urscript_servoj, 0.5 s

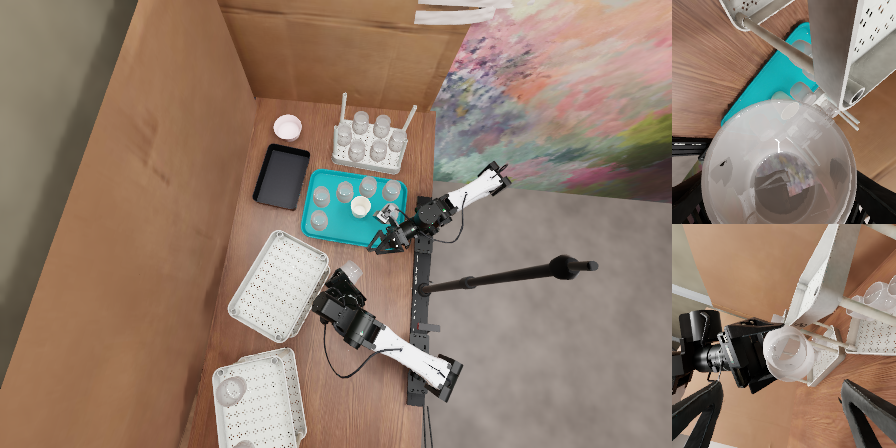R joints 38 24 22 0 0 71, 215 -86 308, 80 61 1, 21 -26 -94, 82. L joints -24 92 97 -68 36 -75, 296 15 300, 10 -68 -73, 63 -52 57, 70. Camera 314 125 1310, 3 -27 -96, -99 -11 0
servoj([0.6638, 0.4111, 0.3904, -0.0065, 0.0078, 1.2450]) # right
rq_move(24) # right
servoj([-0.4162, 1.6014, 1.6859, -1.1808, 0.6209, -1.3024]) # left
rq_move(56) # left

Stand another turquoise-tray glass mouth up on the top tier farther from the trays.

servoj([0.4264, 0.4652, 0.5522, -0.4470, -0.2232, 1.0100]) # right
rq_move(23) # right
servoj([-0.2902, 1.4806, 1.7182, -1.2804, 0.3453, -0.9943]) # left
rq_move(108) # left
